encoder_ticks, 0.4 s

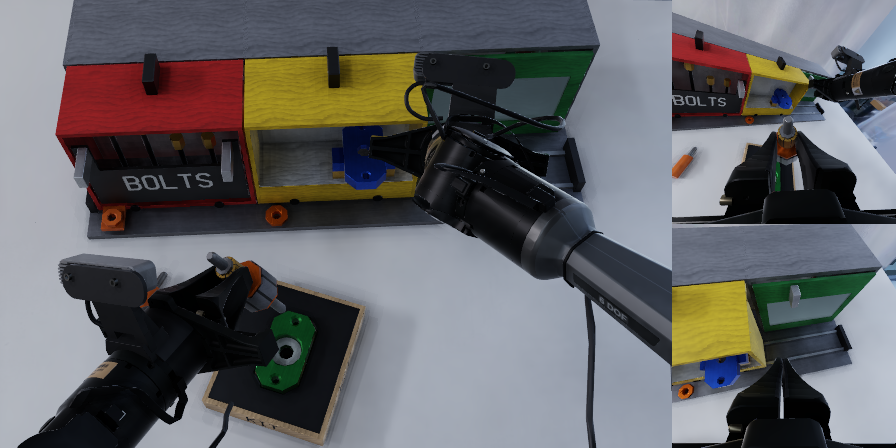R joints 40 105 -79 -41 47 69, 418 -101 149, 65 -13 -75, -14 -99 5, 0. L joints -56 55 -22 -76 -26 37, 242 110 200, 83 -43 -37, -27 -87 40, 20. Camera -9 17 755, 48 0 -88, 1 -100 0
2503,3248,1150,1579,2586,2833,0,1406,2678,1795,1182,1751,2464,20

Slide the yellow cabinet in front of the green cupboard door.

2614,3290,1156,1436,2658,3073,0,1407,2679,1797,1166,1760,2478,8
